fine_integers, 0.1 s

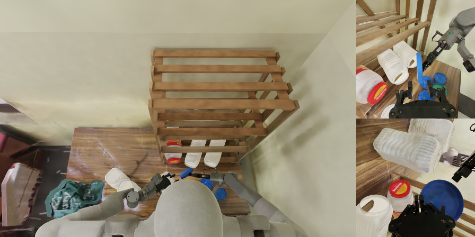R 294 -52 242, 22 86 -46, -14 49 86, 3. L 257 47 305, 47 -83 -32, -83 -53 16, 32. Camera 43 40 1412, 49 -1 -87, -1 -100 1
29409,-5227,24216,-142,24833,14633,270,25736,4703,30533,19088,-9059,12448,3217

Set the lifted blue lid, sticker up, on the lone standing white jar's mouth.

29405,-5218,24225,-126,24835,14630,0,25721,4725,30508,19105,-9020,12447,3252
